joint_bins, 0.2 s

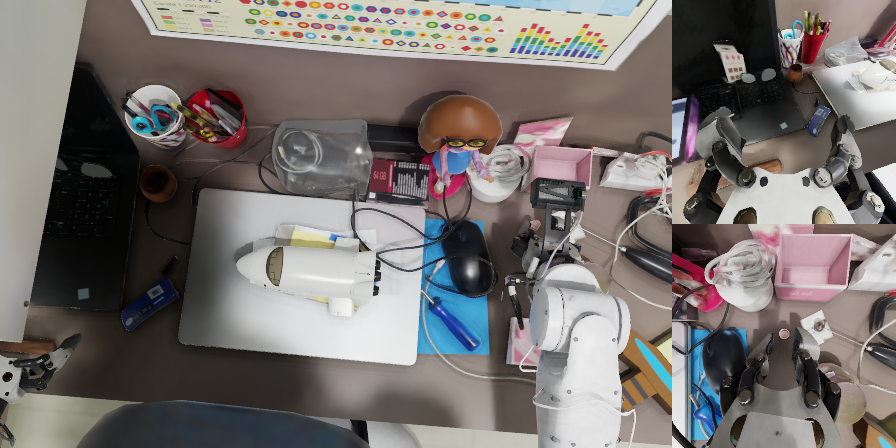R joints -86 -64 95 -112 -66 6 65, 460 -348 52, 67 -1 -74, -1 -100 0, 27. L joints 146 -83 -123 -131 66 -33 4, 255 351 150, 94 -23 -26, -25 -97 -2, 120. Camera 203 -59 1029, 23 2 -97, 9 -100 0

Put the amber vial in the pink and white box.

128 127 127 131 127 128 125 56 128 128 128 128 128 128 128 255
